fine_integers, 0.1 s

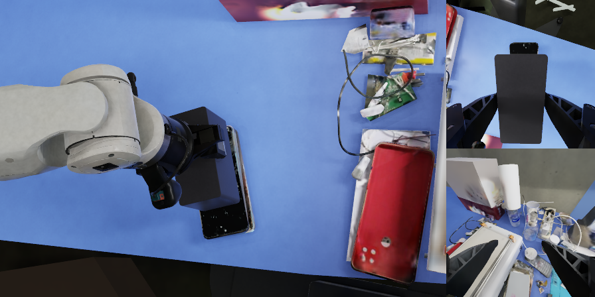R 348 -395 203, 73 34 -59, 41 -91 -2, 82. L 273 145 110, 0 0 -100, -30 95 0, 64. Camera 158 -190 856, 16 37 -92, 11 -93 -35
34824,-39521,20322,-25707,-5298,-13035,8240,27265,14547,10998,-4766,31047,17,6395

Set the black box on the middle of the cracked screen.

34824,-39521,20321,-25707,-5298,-13035,8240,26730,14496,10955,-4766,30986,10,5156
